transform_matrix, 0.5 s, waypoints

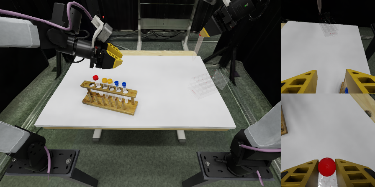R 355 -229 269, 30 57 -76, 85 -52 -6, 20. L 285 68 208, 10 -92 -37, -99 -12 5, 34. Camera -104 -18 466, 66 2 -75, 2 -100 -1
right matrix: 0.425 0.855 0.298 0.355 0.635 -0.516 0.575 -0.229 0.645 -0.055 -0.762 0.269; gripper: 0.020
left matrix: 0.090 -0.991 0.096 0.285 -0.366 -0.123 -0.923 0.068 0.926 0.048 -0.373 0.208; gripper: 0.034

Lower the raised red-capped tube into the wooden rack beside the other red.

right matrix: 0.409 0.851 0.328 0.332 0.649 -0.525 0.551 -0.123 0.641 -0.013 -0.767 0.311; gripper: 0.014
left matrix: 0.064 -0.990 0.124 0.313 -0.375 -0.139 -0.917 -0.014 0.925 0.012 -0.380 0.270
